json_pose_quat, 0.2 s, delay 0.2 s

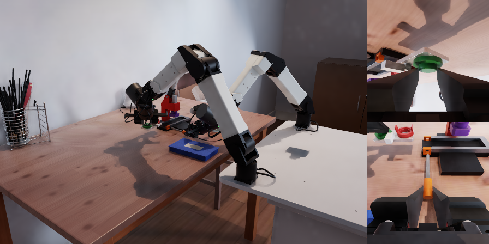R 365 86 17, 85 -8 -52, -9 -100 0, 15. L 513 177 58, 47 -56 -68, 76 65 -1, 24. Camera -343 1109 502, 55 -77 -33, -81 -58 1
{"right": {"position": [0.365, 0.086, 0.017], "rotation": [0.023, 0.870, -0.036, 0.491], "gripper": 0.015}, "left": {"position": [0.513, 0.177, 0.058], "rotation": [0.363, 0.383, 0.833, -0.170], "gripper": 0.024}}

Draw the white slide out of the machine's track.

{"right": {"position": [0.378, 0.086, 0.018], "rotation": [0.022, 0.871, -0.037, 0.489], "gripper": 0.000}, "left": {"gripper": 0.000}}
